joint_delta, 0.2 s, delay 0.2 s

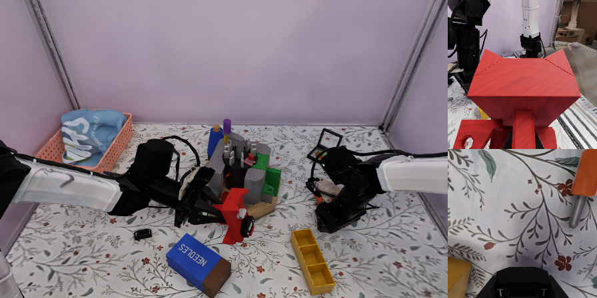R joints 29 97 56 -37 -1 -1, 287 -246 31, 20 12 -97, 47 -88 -1, 43. L joints -40 101 51 26 66 21, 201 18 180, -34 -93 -15, -94 34 1, 14. Camera -171 12 679, 76 2 -65, 2 -100 0

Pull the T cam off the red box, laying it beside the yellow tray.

R495502484485504498457 L500500500500500500486
